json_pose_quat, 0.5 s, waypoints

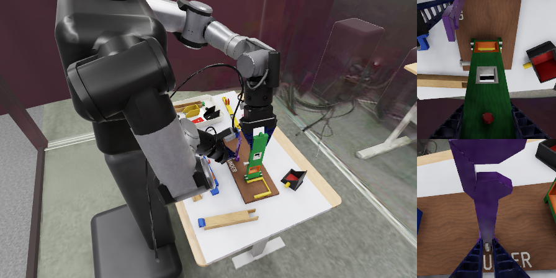R 321 -53 57, 80 -2 -61, -12 -99 -12, 13. L 356 -150 201, -3 -27 -96, 99 -10 0, 52. Camera -19 -605 821, 26 64 -72, 92 -38 0
{"right": {"position": [0.321, -0.053, 0.057], "rotation": [0.027, -0.893, 0.078, -0.443], "gripper": 0.013}, "left": {"position": [0.356, -0.150, 0.201], "rotation": [0.094, 0.735, 0.663, -0.103], "gripper": 0.052}}

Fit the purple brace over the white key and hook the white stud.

{"right": {"position": [0.320, -0.059, 0.056], "rotation": [0.119, -0.880, 0.119, -0.445], "gripper": 0.000}, "left": {"rotation": [0.094, 0.735, 0.664, -0.103], "gripper": 0.012}}
